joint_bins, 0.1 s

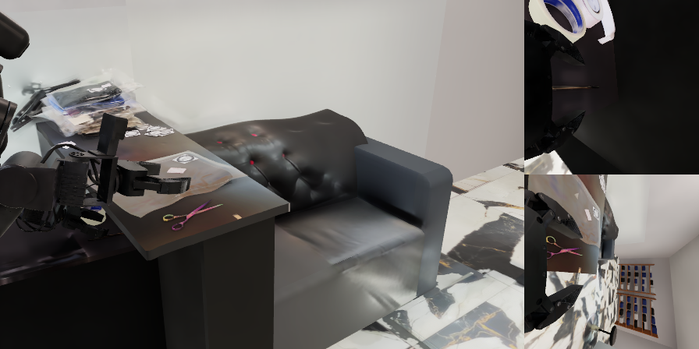R joints 26 -11 -48 -160 -33 59 34, 380 -313 480, 91 29 -29, 30 -95 0, 103. L joints 29 18 0 -80 16 -16 -6, 319 328 42, 87 -6 -50, -7 -100 0, 103. Camera 52 -1306 944, 43 80 -41, 88 -48 0

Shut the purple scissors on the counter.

126 120 146 129 131 139 113 255 128 128 128 128 128 128 128 255
